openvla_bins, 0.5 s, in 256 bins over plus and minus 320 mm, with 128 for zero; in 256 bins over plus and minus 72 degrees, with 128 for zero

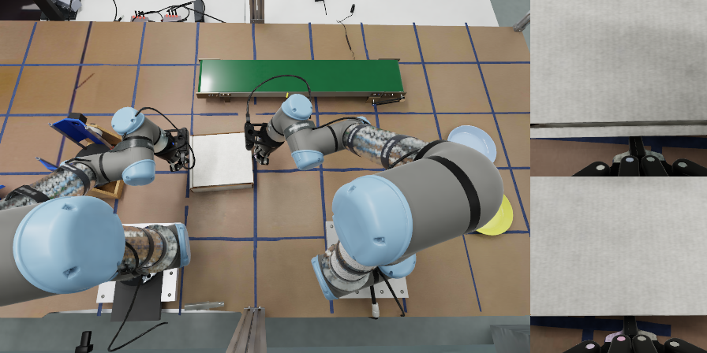R -36 -75 1013, -38 32 87, -9 -95 31, 0. L -282 -56 1004, 25 28 93, 9 95 -31, 1. Camera 987, 1 -31 -95

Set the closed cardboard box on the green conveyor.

127 128 127 128 128 128 1 129 128 128 128 128 128 1
